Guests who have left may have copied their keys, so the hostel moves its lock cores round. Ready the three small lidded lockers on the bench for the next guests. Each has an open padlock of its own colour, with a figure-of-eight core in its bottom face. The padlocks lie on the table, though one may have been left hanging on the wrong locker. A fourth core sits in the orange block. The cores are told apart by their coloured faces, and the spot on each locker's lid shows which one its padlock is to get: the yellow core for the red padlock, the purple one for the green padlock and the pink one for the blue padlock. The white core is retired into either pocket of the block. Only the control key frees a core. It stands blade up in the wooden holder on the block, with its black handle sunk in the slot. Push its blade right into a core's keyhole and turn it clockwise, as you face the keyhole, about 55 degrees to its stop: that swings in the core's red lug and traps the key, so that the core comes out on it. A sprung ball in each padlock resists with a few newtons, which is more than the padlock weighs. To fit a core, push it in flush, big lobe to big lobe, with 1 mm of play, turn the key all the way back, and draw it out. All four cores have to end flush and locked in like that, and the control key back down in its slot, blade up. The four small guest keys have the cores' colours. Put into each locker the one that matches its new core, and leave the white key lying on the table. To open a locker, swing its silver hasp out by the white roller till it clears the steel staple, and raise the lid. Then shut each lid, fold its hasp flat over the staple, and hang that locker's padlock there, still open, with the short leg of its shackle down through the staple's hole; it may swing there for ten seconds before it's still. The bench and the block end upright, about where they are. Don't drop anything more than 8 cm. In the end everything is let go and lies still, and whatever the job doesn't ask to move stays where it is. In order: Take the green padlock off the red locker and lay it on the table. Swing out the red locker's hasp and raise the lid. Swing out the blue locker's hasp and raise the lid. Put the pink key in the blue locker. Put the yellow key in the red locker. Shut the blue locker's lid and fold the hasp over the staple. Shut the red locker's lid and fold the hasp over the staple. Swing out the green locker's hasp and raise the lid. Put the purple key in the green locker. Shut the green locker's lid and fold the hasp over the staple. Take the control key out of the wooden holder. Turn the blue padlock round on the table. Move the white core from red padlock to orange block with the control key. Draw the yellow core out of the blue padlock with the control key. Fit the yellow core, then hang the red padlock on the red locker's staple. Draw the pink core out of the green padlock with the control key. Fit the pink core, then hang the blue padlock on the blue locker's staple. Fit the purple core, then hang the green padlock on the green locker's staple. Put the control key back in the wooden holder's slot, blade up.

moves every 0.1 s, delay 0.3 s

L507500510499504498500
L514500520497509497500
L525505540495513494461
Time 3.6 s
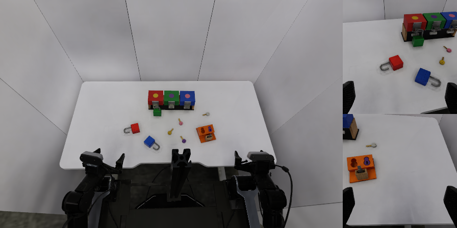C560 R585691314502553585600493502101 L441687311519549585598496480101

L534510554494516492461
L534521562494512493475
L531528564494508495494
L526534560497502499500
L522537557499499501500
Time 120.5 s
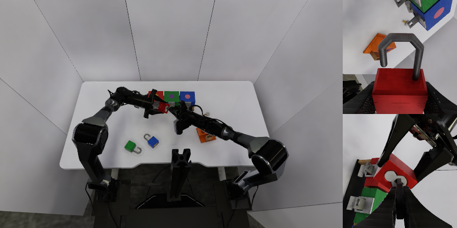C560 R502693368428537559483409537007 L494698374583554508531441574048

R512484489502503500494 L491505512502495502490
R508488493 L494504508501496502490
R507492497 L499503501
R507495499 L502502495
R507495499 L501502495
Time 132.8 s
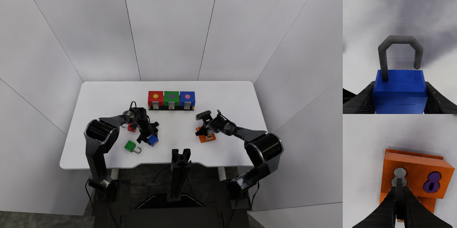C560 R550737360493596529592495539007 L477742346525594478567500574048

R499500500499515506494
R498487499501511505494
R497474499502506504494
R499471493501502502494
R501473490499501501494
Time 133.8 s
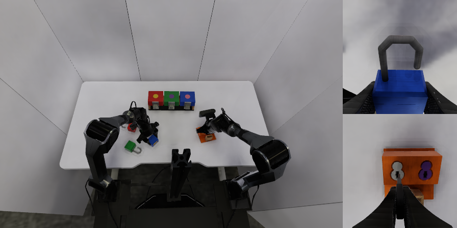C560 R551729358493595530597499525007 L477742346525594478567500574048

R499495497
R498496498
R498498499
hold
hold
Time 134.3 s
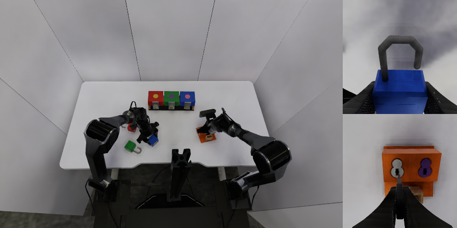C560 R551728358493595529597500525007 L477742346525594478567500574048

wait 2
R501490497 L508492506500496494490
R502480494 L517484513500493488490
R492466496502501507494 L533466523503488475490
R482458500504502514494 L546451531505484465490
R467448505507501525494 L553438536507480457490
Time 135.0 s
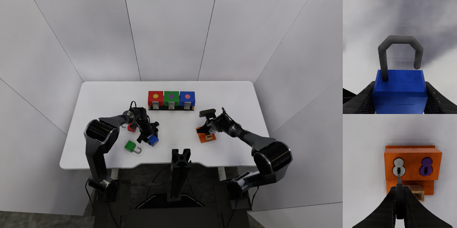C560 R551726357493595529597500525007 L478741347527594478566498575048

R457440509509500532494 L557431540508477453490
R453435509510500536494 L554431543507482454490
R452431511511502538494 L550435544506487455490
R457442511509504533494 L537448537505494464490
R462454512507505527494 L527460529504498471490
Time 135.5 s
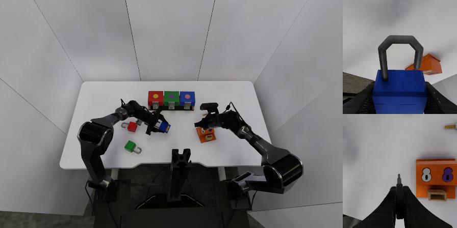C560 R539707357467587535593525525007 L497720360572569497537465586048

R471480513504504516494 L515477516502500483490
R478499515502502508494 L507488507501500491490
R488507513501502502494 L503493502500500495490
R495508510 L502495501499500496490
R498504507 L502495501499500496490
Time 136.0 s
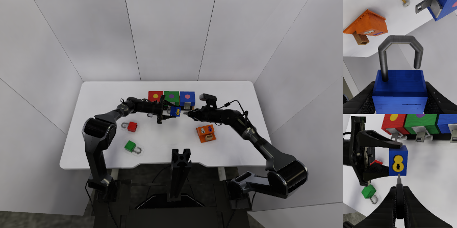C560 R523688360438565544578557525007 L509705373593536507513449585048

R500503506 L502496501499500497490
R500504506 L502497501
R501504505 L501497501
R500502503
hold
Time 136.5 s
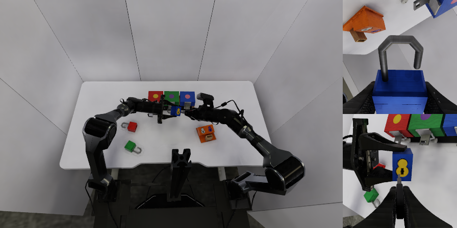C560 R520690362438564545578558525007 L509704373594534507512449585048

hold
hold
hold
R500501500
R500502500
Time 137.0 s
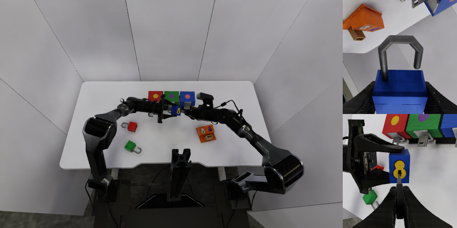C560 R520690363439565545578557524007 L509703373594533507511449585048

R499503500
R499504499
R498505500
R496507501
R497507501
R498505500
R499503499
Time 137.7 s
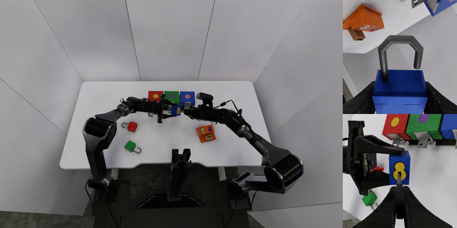C560 R520691364439564546578557524007 L509703373594533507511449585048

R500502498
R500502498
R500502498
R500502498
R501502499
